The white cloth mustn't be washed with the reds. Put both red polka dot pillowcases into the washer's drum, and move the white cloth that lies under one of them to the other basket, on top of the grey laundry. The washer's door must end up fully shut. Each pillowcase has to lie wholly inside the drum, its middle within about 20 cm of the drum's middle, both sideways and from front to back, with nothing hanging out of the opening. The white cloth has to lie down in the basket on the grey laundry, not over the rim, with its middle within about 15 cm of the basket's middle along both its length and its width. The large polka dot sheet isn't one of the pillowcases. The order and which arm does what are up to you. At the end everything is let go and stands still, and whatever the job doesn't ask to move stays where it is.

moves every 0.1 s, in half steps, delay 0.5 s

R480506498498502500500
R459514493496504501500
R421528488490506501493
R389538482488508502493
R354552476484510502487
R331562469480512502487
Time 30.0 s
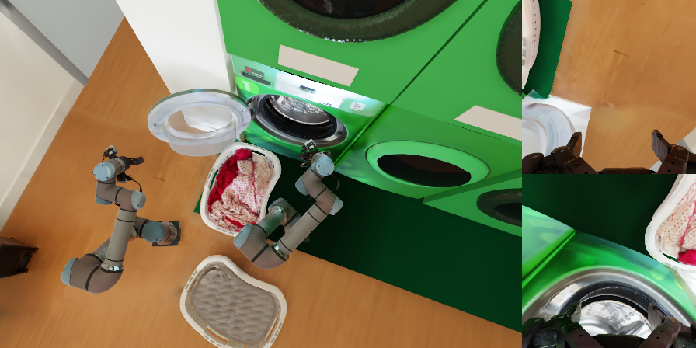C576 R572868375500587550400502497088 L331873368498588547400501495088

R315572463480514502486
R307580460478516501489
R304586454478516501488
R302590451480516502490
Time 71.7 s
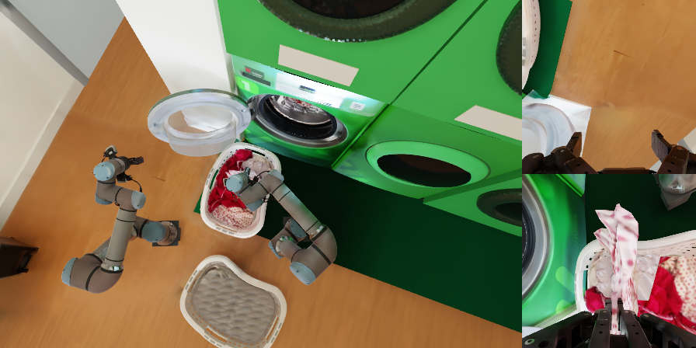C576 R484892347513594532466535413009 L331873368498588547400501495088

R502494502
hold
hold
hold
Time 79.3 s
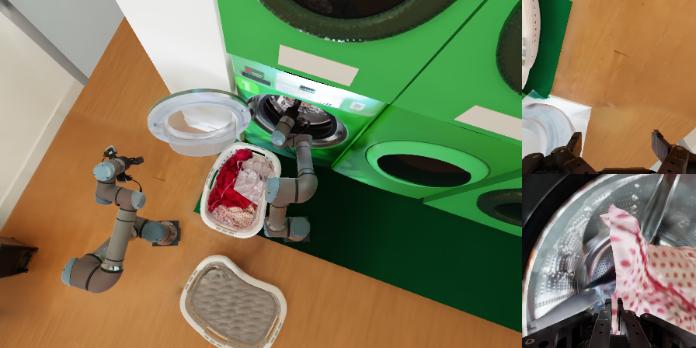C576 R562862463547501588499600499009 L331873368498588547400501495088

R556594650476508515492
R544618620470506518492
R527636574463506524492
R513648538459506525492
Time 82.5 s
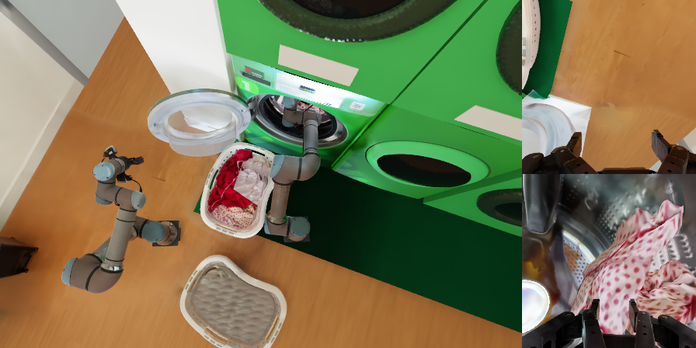C576 R575918498542566562463575445042 L331873368498588547400501495088

R494488485502498498500
R488474468504496497500
R473450438507494495500
R462430413509492493500
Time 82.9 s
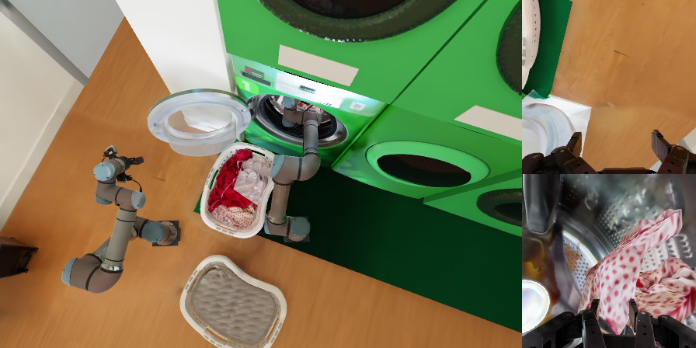C576 R575917498542566562463575445042 L331873368498588547400501495088

R452414387511492491500
R444402368513490492500
R438402351513490492500
R433406339513490492500
R427416326511490493500
R422426315509492495500
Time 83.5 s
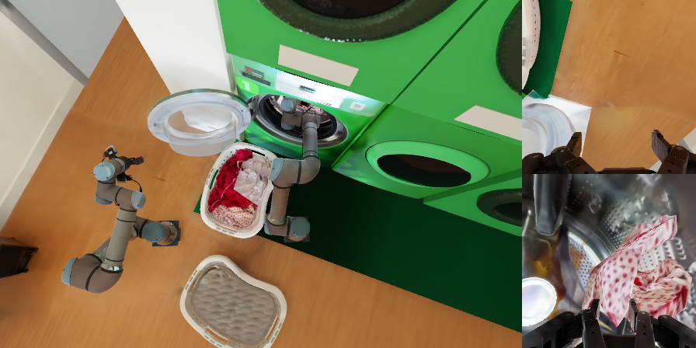C576 R572911490542563565466578447042 L331873368498588547400501495088

R419436307506492497500
R418446302504492497500
R414458300500492498500
R412466298496492500500
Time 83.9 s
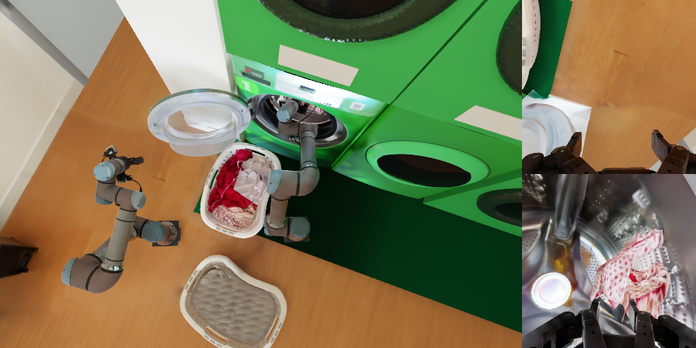C576 R565900475541558570470581450042 L331873368498588547400501495088

R406480297490492503500
R402490298485494506500
R396504300476494511500
R394516301472492513500
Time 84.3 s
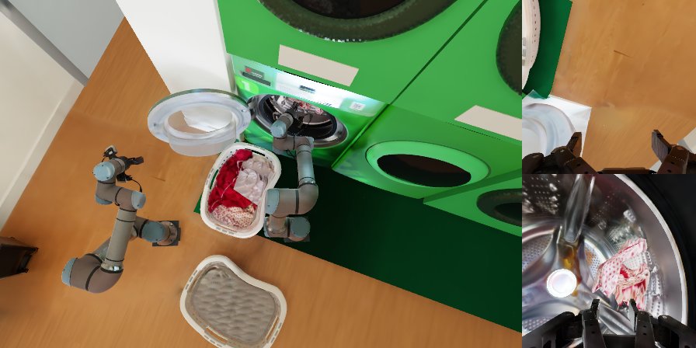C576 R555891453540555573473583452042 L331873368498588547400501495088

R389528305466492516500
R387536307464492518500
R382550312462496517500
R378560316461498519500
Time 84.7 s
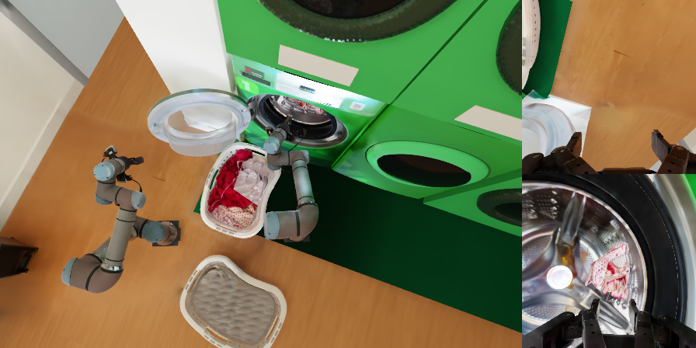C576 R544887429537558573474582448042 L331873368498588547400501495088

R377574321462500517500
R374584327464502518500
R373596335464504518500
R373604341466508518500
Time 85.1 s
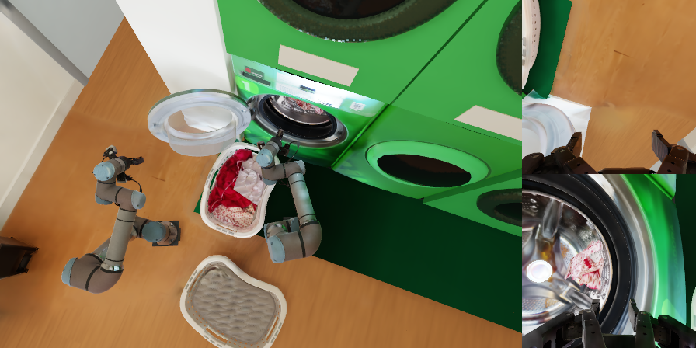C576 R530889405531569566471573438042 L331873368498588547400501495088

R372614347468510516500
R373620353468512516500
R373628357468514514500
R372632361470514514500
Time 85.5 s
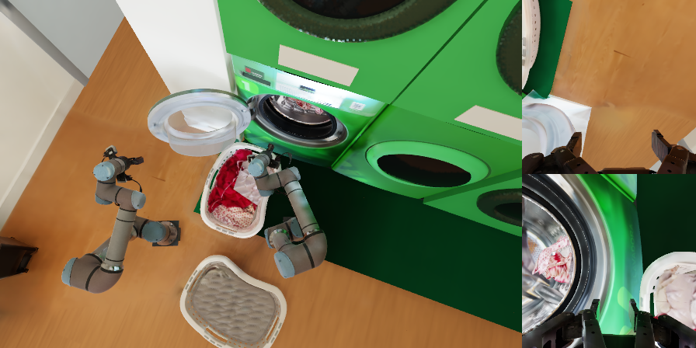C576 R513898382524582553465558426042 L331873368498588547400501495088

R372634363470514514500
R372636363470516514500
R379630370472514513500
R386624377472514513500
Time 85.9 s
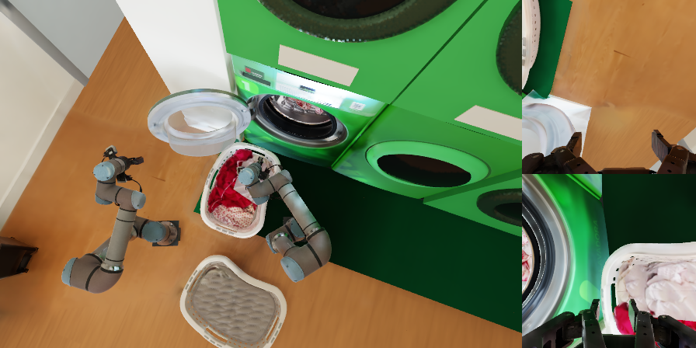C576 R500909366520588542459547421042 L331873368498588547400501495088

R404606395477512509500
R420590413481510508500
R445562439487508506500
R466542462492504503500
